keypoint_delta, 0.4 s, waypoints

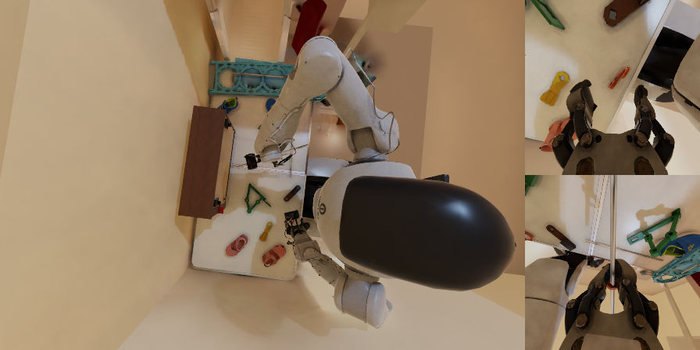R 55 983 135, 12 99 1, -24 1 97, 7. L 169 1117 -209, -9 94 33, 97 0 26, 72. Camera 1189, 0 100 4, 100 0 0

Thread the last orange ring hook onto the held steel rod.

R499499503493502508494501494 L499509500496501499504500502
